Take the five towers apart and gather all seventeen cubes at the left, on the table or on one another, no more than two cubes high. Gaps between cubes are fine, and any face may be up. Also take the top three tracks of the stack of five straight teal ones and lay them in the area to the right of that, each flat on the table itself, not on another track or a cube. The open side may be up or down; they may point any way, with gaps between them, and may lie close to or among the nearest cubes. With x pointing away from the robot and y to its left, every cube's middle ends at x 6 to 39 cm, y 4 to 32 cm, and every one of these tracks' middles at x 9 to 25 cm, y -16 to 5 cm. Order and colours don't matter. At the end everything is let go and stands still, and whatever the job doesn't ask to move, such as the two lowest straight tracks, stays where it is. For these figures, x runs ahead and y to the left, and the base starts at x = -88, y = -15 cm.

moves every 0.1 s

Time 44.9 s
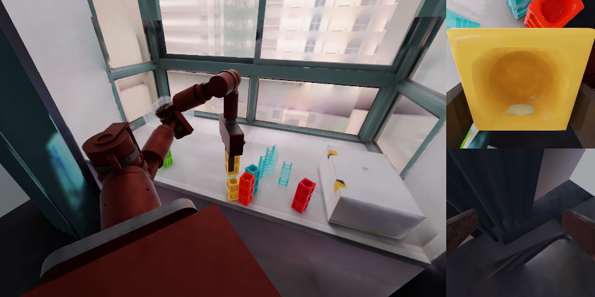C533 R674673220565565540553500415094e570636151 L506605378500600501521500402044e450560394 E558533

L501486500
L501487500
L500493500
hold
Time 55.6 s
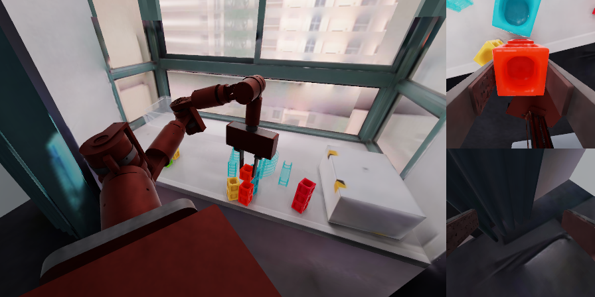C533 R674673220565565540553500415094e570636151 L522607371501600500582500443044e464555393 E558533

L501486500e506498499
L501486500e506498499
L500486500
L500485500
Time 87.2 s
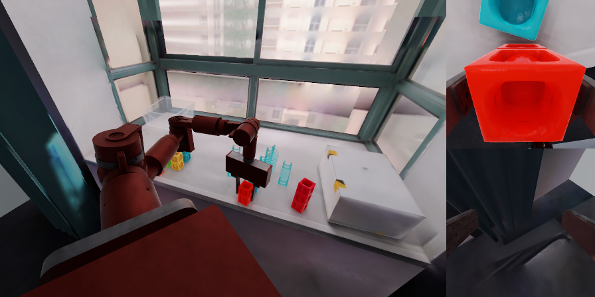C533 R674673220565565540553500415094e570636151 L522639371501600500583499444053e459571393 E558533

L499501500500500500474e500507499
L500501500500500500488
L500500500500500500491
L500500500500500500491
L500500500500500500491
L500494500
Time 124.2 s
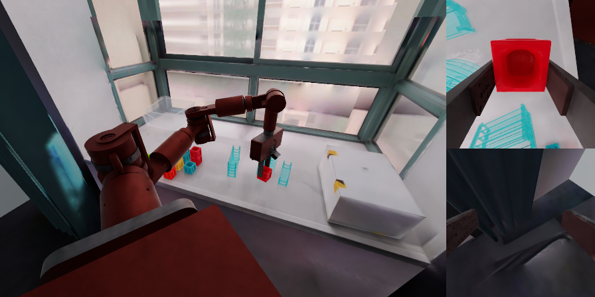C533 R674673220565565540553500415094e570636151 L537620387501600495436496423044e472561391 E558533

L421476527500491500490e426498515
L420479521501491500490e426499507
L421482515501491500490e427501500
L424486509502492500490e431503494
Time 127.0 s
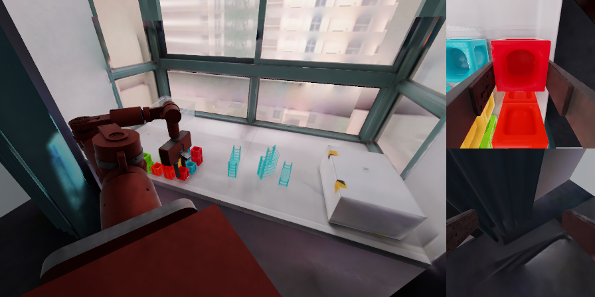C533 R674673220565565540553500415094e570636151 L452637402501600500464501407044e393562370 E558533

L499511500
L499508500
L500507500
L500504500500500500514
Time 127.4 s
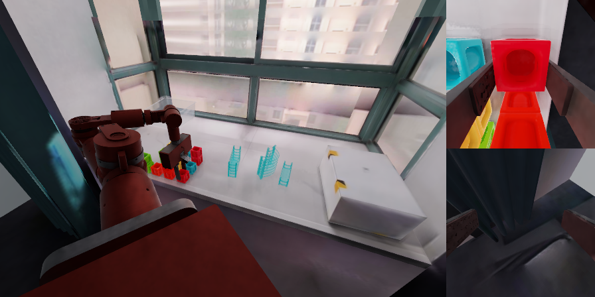C533 R674673220565565540553500415094e570636151 L452640402501600500464501407047e393562370 E558533

L500501500500500500513
L500500500500500500506
hold
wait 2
L500494500
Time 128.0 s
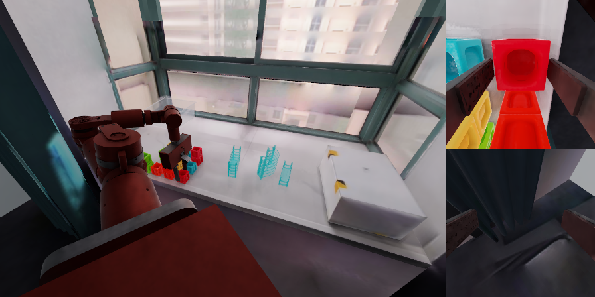C533 R674673220565565540553500415094e570636151 L452640402501600500464501407056e393562370 E558533

L500488500
L500486500
L500486500
L500490500
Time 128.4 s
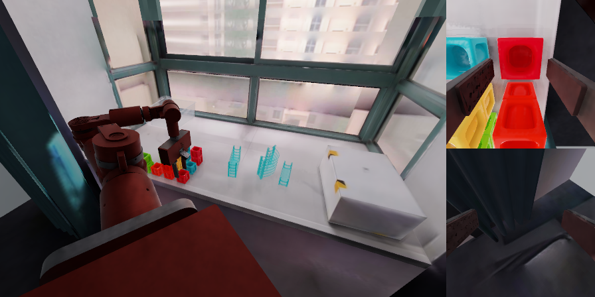C533 R674673220565565540553500415094e570636151 L452635402501600501464501407056e393562370 E558533

L501490500500500500513e501495502
L501487500500500500514e501495502
L499493499500500501505
L500498500
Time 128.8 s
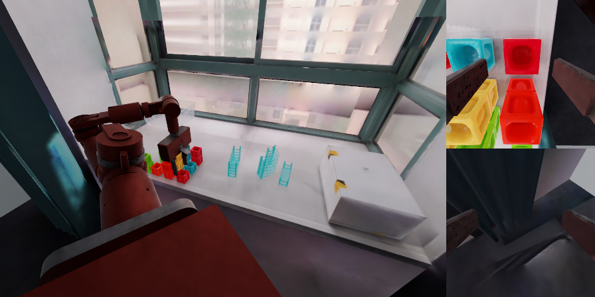C533 R674673220565565540553500415094e570636151 L452631402501600501464501407070e393561370 E558533

hold
hold
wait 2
L503497501500498500500e502502502
L511490503499492499500e510507509
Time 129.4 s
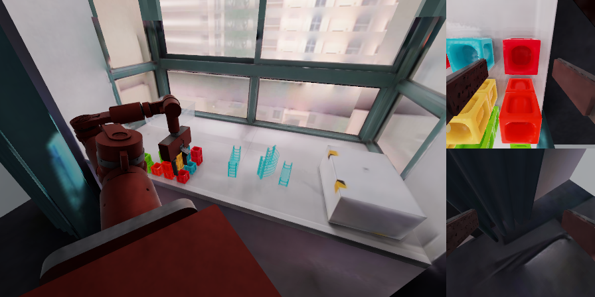C533 R674673220565565540553500415094e570636151 L453630403500600501467501405070e395562372 E558533

L521480506499486499500e520512517
L526471508500483499500e528511523
L525465509501483500500e530506523
L519466507501485500500e527501519
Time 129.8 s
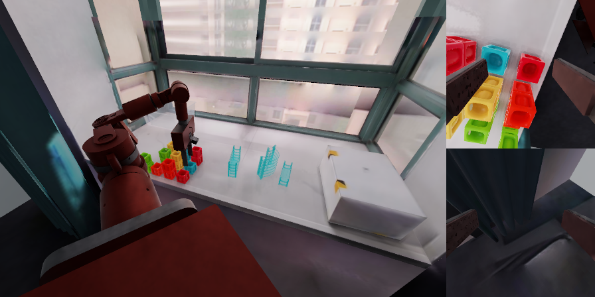C533 R674673220565565540553500415094e570636151 L462618406501600500492501400070e405565379 E558533

L512476505501491500500e518498512
L505490502500497500500e507499505
L501498500
hold
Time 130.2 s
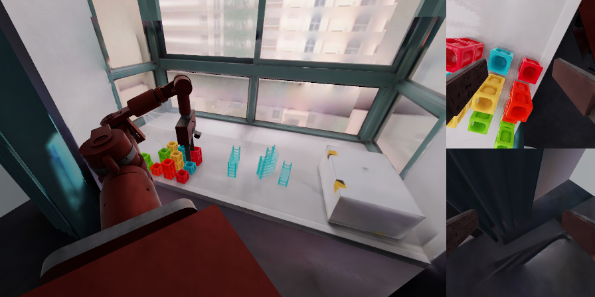C533 R674673220565565540553500415094e570636151 L464614406500600500497501400070e409565382 E558533

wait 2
L502500501500499500500e501500500
L505500503500496500500e504499502
L510500505500492500500e508498505
L515501508500488499500e512497507
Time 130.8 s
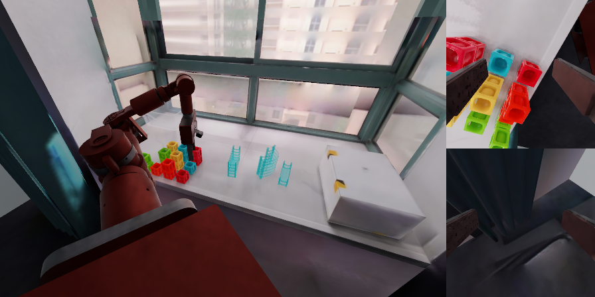C533 R674673220565565540553500415094e570636151 L467614407501600500507500400070e412564384 E558533

L519501510500485499500e515497509
L522501511499483500500e520496511
L526501512499480500500e524495512
L529502512499478500500e525495511
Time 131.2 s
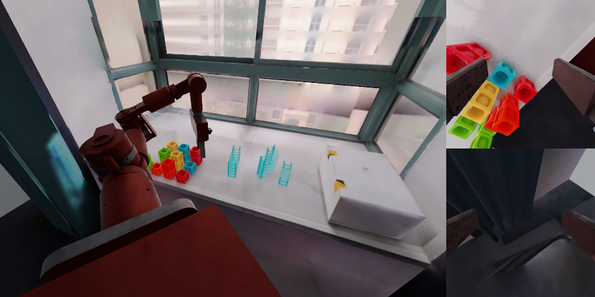C533 R674673220565565540553500415094e570636151 L477614412502600499535498406070e420563388 E558533

L531503512499477500500e527496511
L532504512500476500500e529496510
L533505511500475501500e530496509
L533505510499475501500e532497508
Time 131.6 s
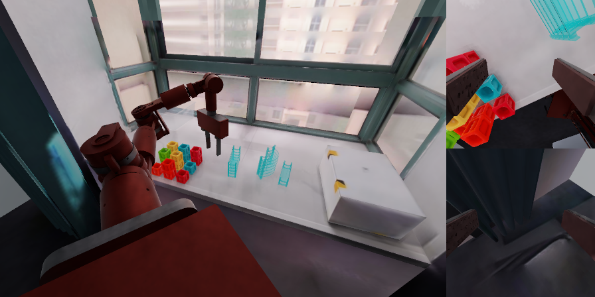C533 R674673220565565540553500415094e570636151 L491616417502600499567498426070e432561392 E558533

L533505509500475500500e531498507
L531506508500476501500e530498505
L530506507500478501500e529498504
L528505506501479501500e527498502
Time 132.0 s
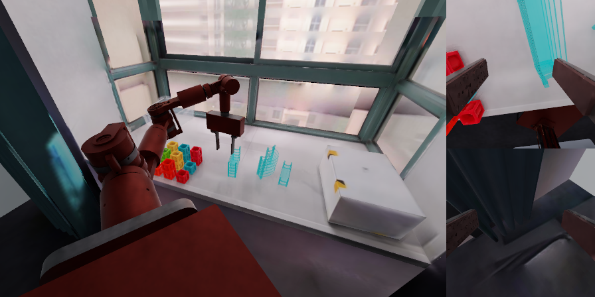C533 R674673220565565540553500415094e570636151 L504618421501600499589498454070e445560394 E558533

L524505504501481501500e524499501
L521505503500484500500e520500501
L517504502500487500500e516500500
L512503502501491500500e512500500
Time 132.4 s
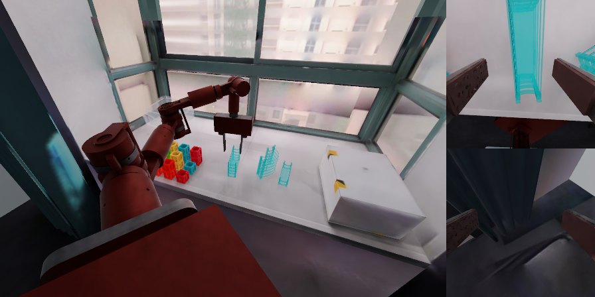C533 R674673220565565540553500415094e570636151 L512619422501600500597499475070e453559394 E558533

L507502501501495500500e507500500
L503501500e504500500
hold
hold
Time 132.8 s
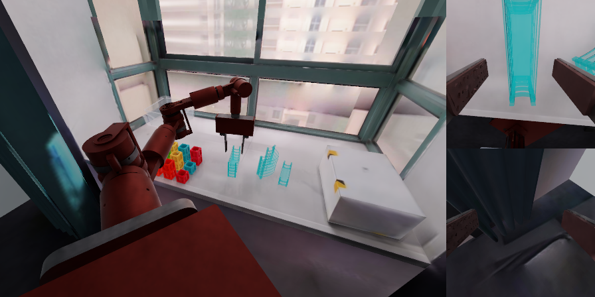C533 R674673220565565540553500415094e570636151 L513620422501600501598499478070e454560394 E558533

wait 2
L502505504
L503509507500499500500
L503508505
L501508502
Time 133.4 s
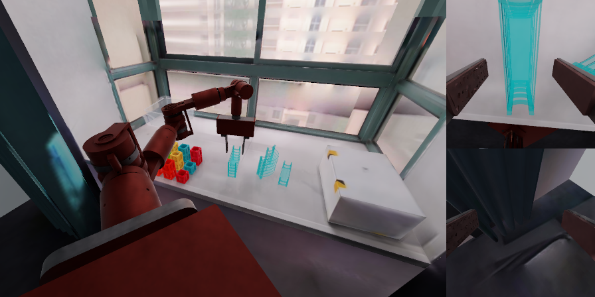C533 R674673220565565540553500415094e570636151 L514623424501600501598499479070e455560394 E558533

L500509501
L500510500
L500508500
L500507500500500500485
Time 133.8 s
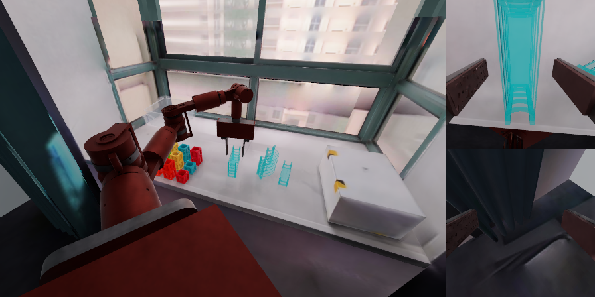C533 R674673220565565540553500415094e570636151 L514626424501600500598499479066e455562394 E558533

L500506500500500500485
L499504500500500501469
L499501500500500500473
L500500500500500500488
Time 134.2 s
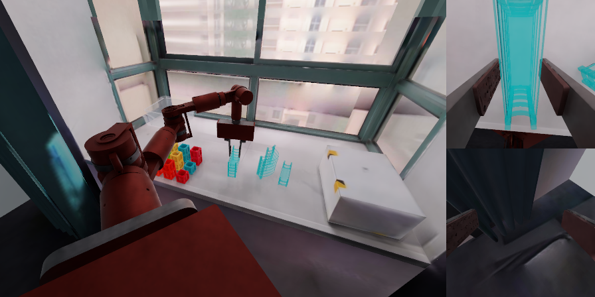C533 R674673220565565540553500415094e570636151 L514627424501600501598499479040e455562394 E558533

L500500500499500500491
L500500500499500500491
L500500500500500500491
L500495500
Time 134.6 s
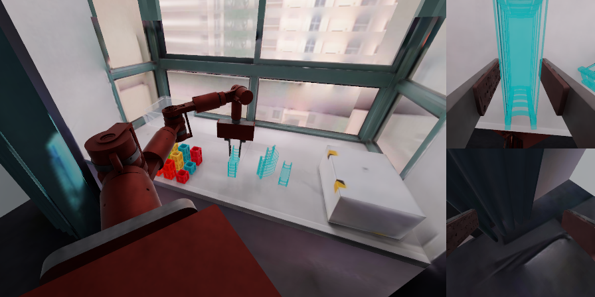C533 R674673220565565540553500415094e570636151 L514627425501600501598499480040e455562394 E558533

L500488500
L500485500
L501486500
L501491500
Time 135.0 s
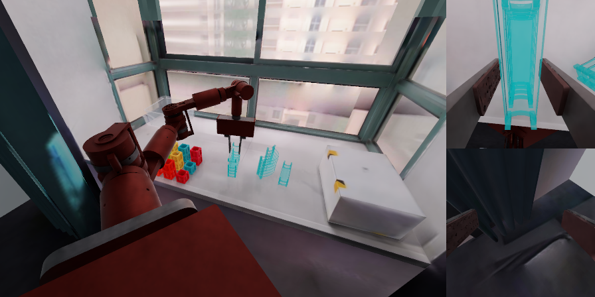C533 R674673220565565540553500415094e570636151 L514622425500600501598500480040e456560394 E558533

L500496500
hold
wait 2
L491501502500501500490e492501500
L469503507500505500490e472503500
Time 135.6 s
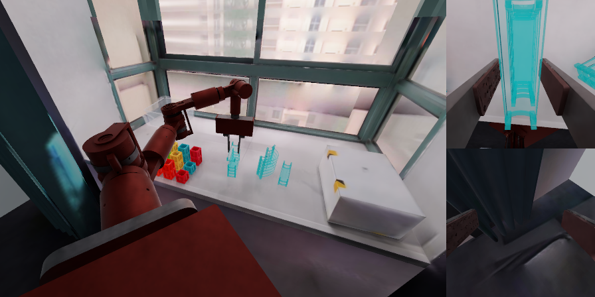C533 R674673220565565540553500415094e570636151 L511622425501600500597499477040e452560394 E558533

L444505510500508500490e451505498
L431506507500509500490e440506494
L436506503500508500490e444506490
L457504500500505500490e463504491
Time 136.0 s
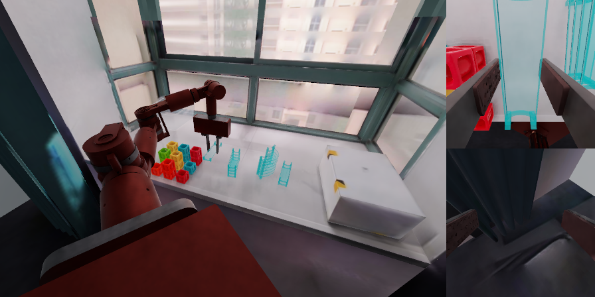C533 R674673220565565540553500415094e570636151 L485624428501600501594500466040e432562392 E558533

L482502500e485502496
L496501500
hold
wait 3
L500506500
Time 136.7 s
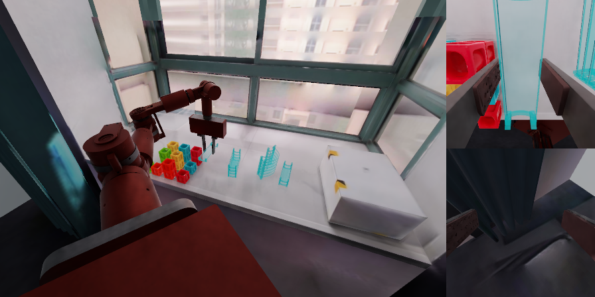C533 R674673220565565540553500415094e570636151 L483625428500600501594500465040e429563391 E558533

L500512500
L500514500
L500514500
L499512500
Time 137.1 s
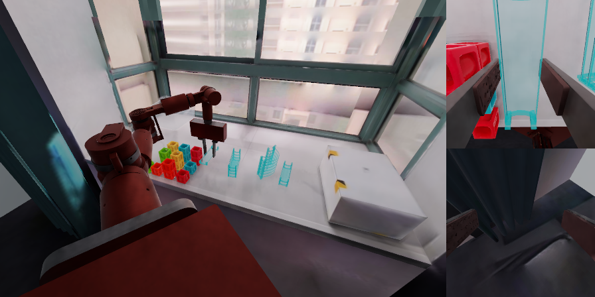C533 R674673220565565540553500415094e570636151 L483630428501600501594500465040e428564391 E558533

L499512500
L500513500
L500514499
L499515499
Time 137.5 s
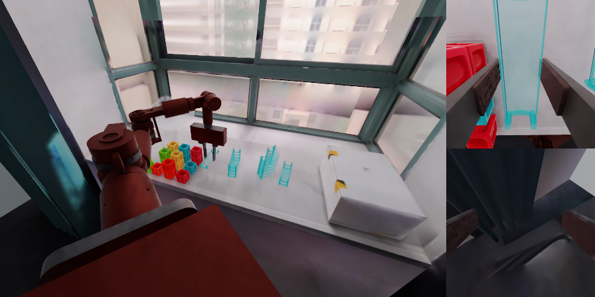C533 R674673220565565540553500415094e570636151 L483635428501600501593500464040e427565390 E558533

L499512500
L500512500
L500514500
L499514500
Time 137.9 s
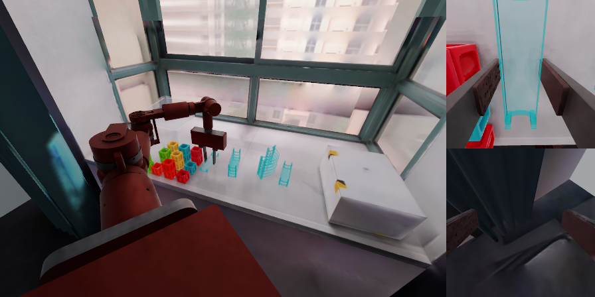C533 R674673220565565540553500415094e570636151 L483641428501600501593500464040e427566390 E558533

L500510500
L500507500
L500507500
L500504500500500500514
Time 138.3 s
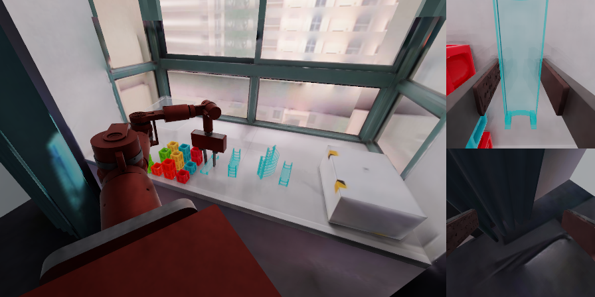C533 R674673220565565540553500415094e570636151 L483644428501600501593500464043e427566390 E558533

L500501500500500500513
L500500500500500500506
hold
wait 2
L499494500
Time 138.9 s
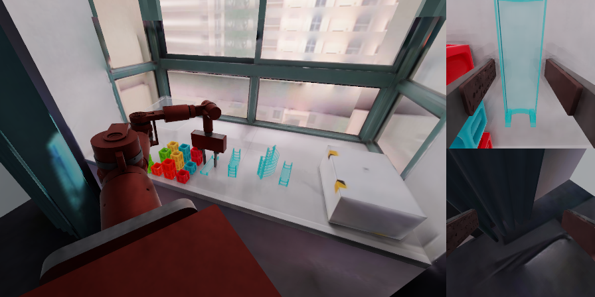C533 R674673220565565540553500415094e570636151 L483644427501600501593500464052e427566390 E558533

L500488500
L500486500
L500486500
L500486500
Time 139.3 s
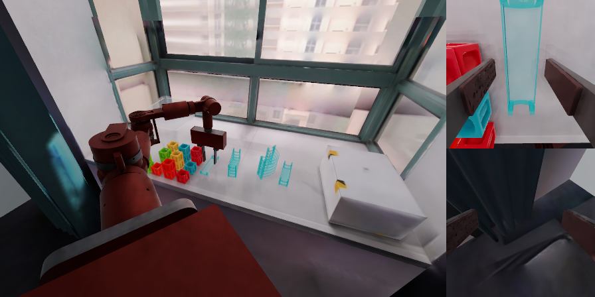C533 R674673220565565540553500415094e570636151 L483639428500600501593500464052e427565390 E558533

L501485500
L501485500
L500486501
L500486501
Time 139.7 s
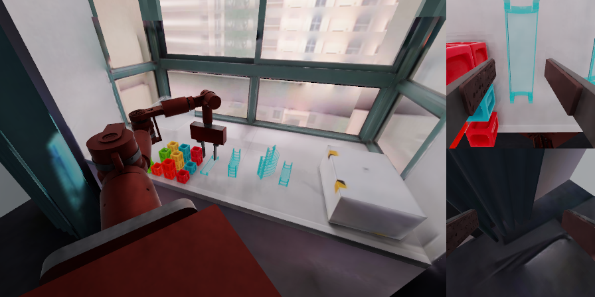C533 R674673220565565540553500415094e570636151 L483632428500600501593500464052e428564390 E558533

L500485500500500500517
L500485500500500500517
L501486500500500500506
L501486500
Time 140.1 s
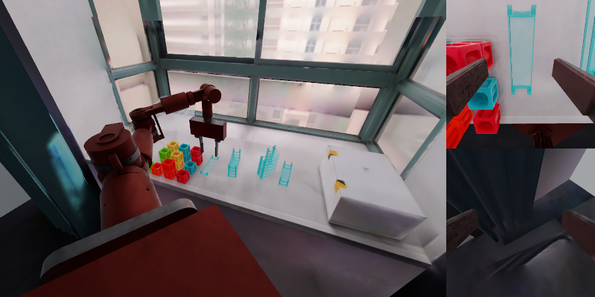C533 R674673220565565540553500415094e570636151 L483626428500600501593500464069e429563391 E558533

L500485500
L500485500
L500492500
L501498500
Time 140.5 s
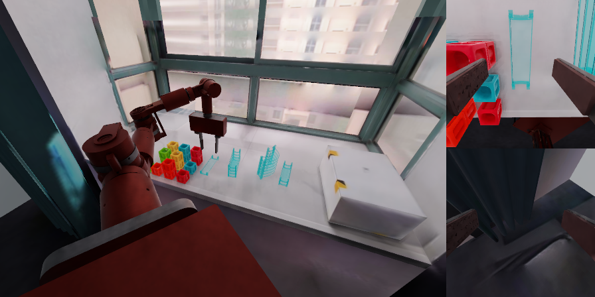C533 R674673220565565540553500415094e570636151 L483622428500600501593500464069e430562391 E558533

hold
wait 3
L509500501500499500500e508499502
L531502501500495500500e526498506
L556505498500492500500e547497509
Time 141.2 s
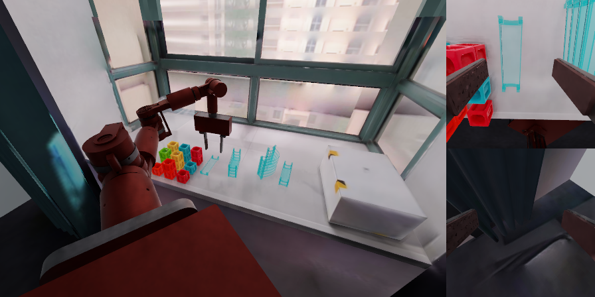C533 R674673220565565540553500415094e570636151 L492622428500600501595500470069e437562393 E558533

L569506493500491500500e558498507
L564507490500492500500e554499503
L543506491500495500500e537499500
L518502495e515500500
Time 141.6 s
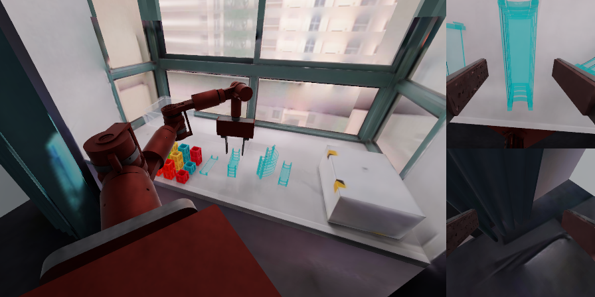C533 R674673220565565540553500415094e570636151 L514624424501600501598499479069e455561394 E558533

L503500499
hold
hold
hold
L499506500
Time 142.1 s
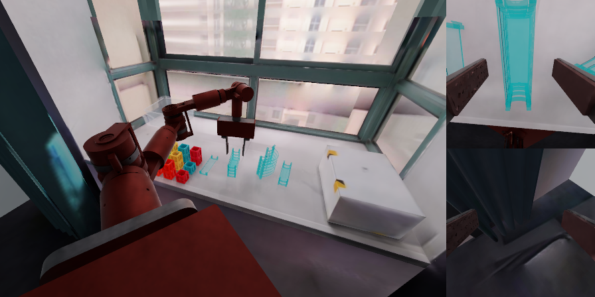C533 R674673220565565540553500415094e570636151 L514625424501600500598499479069e455561394 E558533

L499511501
L498512501
L498510500
L498509500
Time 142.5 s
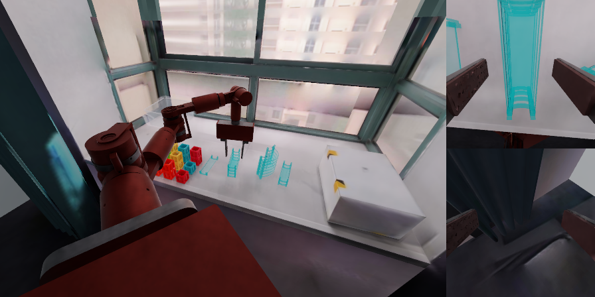C533 R674673220565565540553500415094e570636151 L513629424501600500598499480069e454563394 E558533

L499507501
L500507500500499500485
L500507500500500500486
L500504500500500500469
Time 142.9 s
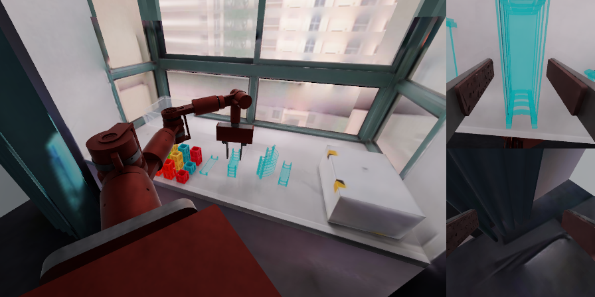C533 R674673220565565540553500415094e570636151 L513632425501600500598499480050e454564394 E558533

L500501500500500500473
L500500500500500500487
L500500500500500500491
L500500500500500500491
L500500500500500500491
L500494500
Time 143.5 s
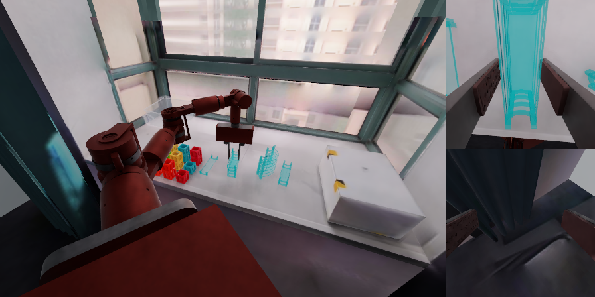C533 R674673220565565540553500415094e570636151 L513632425501600500598499480040e454564394 E558533

L500488500
L500486500
L500486500
L500490500
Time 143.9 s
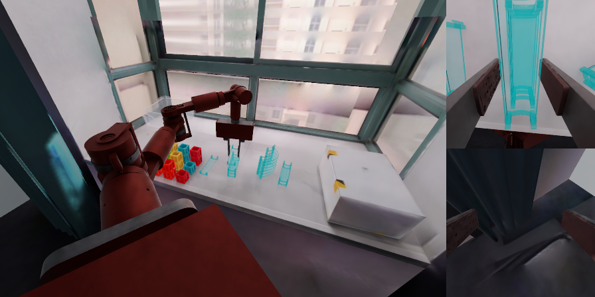C533 R674673220565565540553500415094e570636151 L513627425500600501598500480040e454562394 E558533

L500496500
hold
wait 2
L499500498e499500500
L495499493499501500490e492501500
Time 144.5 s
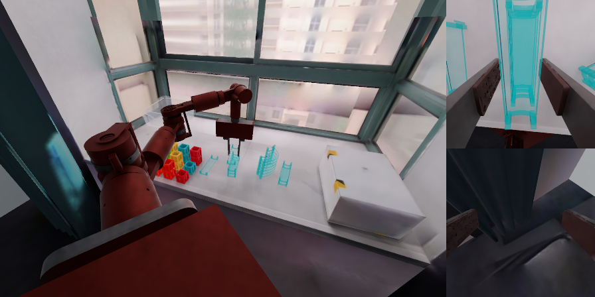C533 R674673220565565540553500415094e570636151 L512626424501600501598500479040e453562394 E558533

L490499487499503499490e483501500
L484498481500504499490e475502500
L479498476500504500490e470502498
L475498472499505500490e467502497
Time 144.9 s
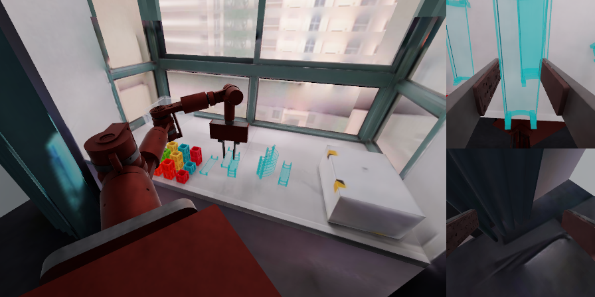C533 R674673220565565540553500415094e570636151 L506625415502600500596499474040e443562394 E558533

L472498470500506500490e465502495
L471498470500505500490e465503494
L472499471500504500490e468503493
L475500474501504501490e473502493
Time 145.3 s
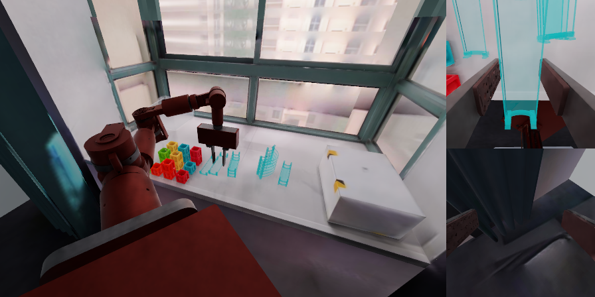C533 R674673220565565540553500415094e570636151 L494624403501600500594499466040e430563391 E558533

L480500480501503501490e480501494
L488500489e487501496
L495501496e495501498
hold
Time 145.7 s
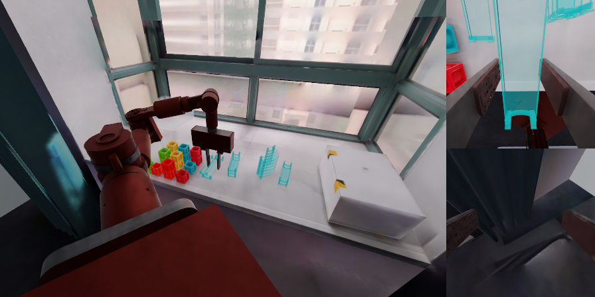C533 R674673220565565540553500415094e570636151 L490624399501600501594499465040e425564390 E558533

hold
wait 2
L500506500
L500512500
L500514500
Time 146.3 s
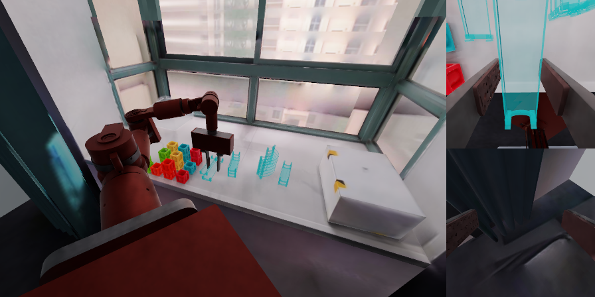C533 R674673220565565540553500415094e570636151 L490627398501600500594500465040e425564390 E558533

L500514500
L500512500
L500512500
L500513500
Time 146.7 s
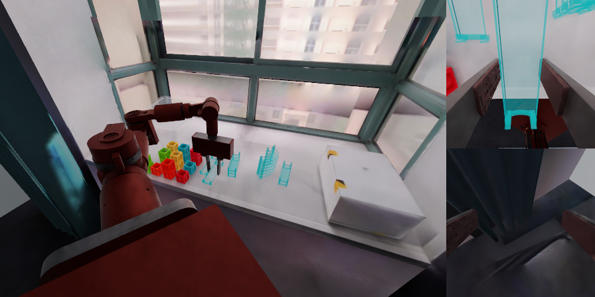C533 R674673220565565540553500415094e570636151 L490632398501600500594500465040e424565389 E558533

L499514500
L499514500
L500512500
L500512500
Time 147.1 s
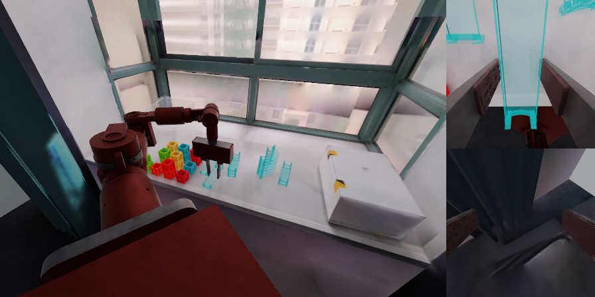C533 R674673220565565540553500415094e570636151 L490638398501600500594500465040e423566389 E558533

L500514500
L499515499
L500510499
L500507500e500507499
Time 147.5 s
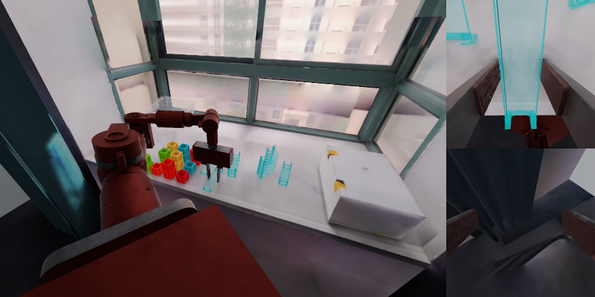C533 R674673220565565540553500415094e570636151 L490643398501600500594499465040e423567389 E558533

L500506500e500507499
L499505499500501500514
L499502500500501500513
L500501500500500500506
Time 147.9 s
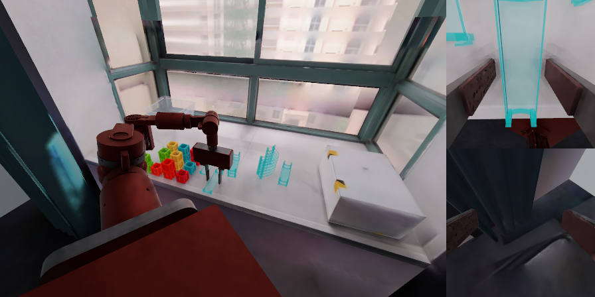C533 R674673220565565540553500415094e570636151 L490644398501600500593500464053e423568388 E558533

hold
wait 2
L500494500
L500488500
L500485500
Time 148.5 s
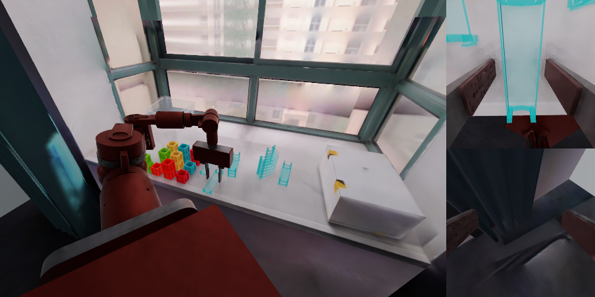C533 R674673220565565540553500415094e570636151 L489641399501600501593500464052e423568389 E558533

L500485500
L501486500
L501486500
L500486500
